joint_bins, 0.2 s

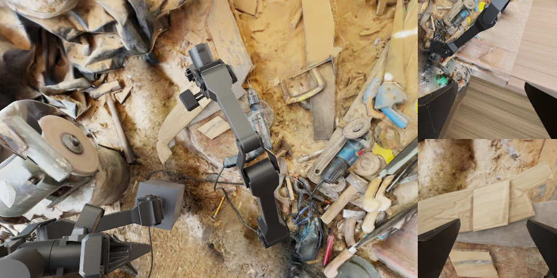R joints 34 134 117 -61 -1 -10, 417 92 82, 16 14 -98, 69 -72 1, 86. L joints -68 22 86 -80 10 -102, -7 130 422, 19 -94 -27, 30 -21 93, 86. Camera 161 37 903, 12 2 -99, 18 -98 0

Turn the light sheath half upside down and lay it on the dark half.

128 128 126 131 128 129 255 128 128 128 128 128 129 255
